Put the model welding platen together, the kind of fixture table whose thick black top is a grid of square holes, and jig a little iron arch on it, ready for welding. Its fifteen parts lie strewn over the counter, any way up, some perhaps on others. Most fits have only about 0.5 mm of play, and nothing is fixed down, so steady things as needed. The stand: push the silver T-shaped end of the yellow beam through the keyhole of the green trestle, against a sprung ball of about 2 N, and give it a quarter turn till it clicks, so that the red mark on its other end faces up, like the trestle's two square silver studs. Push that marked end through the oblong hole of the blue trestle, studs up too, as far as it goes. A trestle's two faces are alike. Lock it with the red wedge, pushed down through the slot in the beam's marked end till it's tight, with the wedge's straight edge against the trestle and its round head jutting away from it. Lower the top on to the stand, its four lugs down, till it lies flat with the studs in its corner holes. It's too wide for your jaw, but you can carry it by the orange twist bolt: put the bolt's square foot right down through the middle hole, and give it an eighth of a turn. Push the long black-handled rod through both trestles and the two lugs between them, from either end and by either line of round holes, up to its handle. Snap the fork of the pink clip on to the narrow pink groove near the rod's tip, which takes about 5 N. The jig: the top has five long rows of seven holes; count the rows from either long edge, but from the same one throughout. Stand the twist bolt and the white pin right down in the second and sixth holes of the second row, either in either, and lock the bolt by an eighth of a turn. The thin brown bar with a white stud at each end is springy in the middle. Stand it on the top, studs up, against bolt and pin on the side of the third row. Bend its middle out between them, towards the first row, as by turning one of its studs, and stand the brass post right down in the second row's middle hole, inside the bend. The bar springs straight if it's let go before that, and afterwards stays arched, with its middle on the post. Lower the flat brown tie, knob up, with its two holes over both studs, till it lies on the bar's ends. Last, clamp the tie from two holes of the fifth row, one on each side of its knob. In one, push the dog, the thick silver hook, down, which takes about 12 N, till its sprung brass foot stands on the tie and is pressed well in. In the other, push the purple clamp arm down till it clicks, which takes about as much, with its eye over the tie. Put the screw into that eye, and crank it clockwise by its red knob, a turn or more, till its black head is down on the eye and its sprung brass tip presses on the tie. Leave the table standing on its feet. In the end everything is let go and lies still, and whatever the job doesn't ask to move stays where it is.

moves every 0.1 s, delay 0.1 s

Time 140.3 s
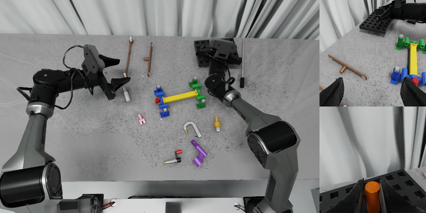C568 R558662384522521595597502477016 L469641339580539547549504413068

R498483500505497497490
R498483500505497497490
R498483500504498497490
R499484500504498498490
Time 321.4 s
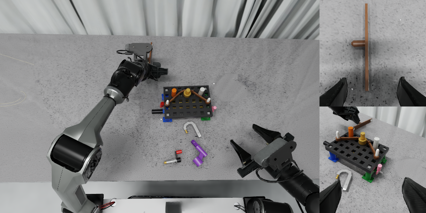C568 R557639286453539580582486555070 L487667359517576563599487490059

R505507507498504504500 L496502502
R505507507498504504500 L496503501
R504505508498503504500 L497501500
R503504508497502503500 L498498500
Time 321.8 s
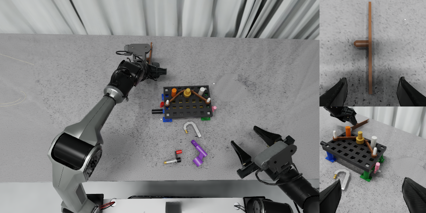C568 R558641286455537581584486552070 L486670360516576563599486491059

R502503509497502503500 L499495499
R501504508497501503500 L500494499
R501504508496501503500 L500494499
R501504508496501502500 L500494499
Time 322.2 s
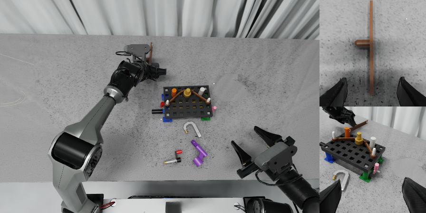C568 R559641286456536582584486552070 L486670360516576563599486492059

R501503507496501502500 L500494499
R501501506498501502500 L499494499
R501500504 L499495499
R501498502 L499495499
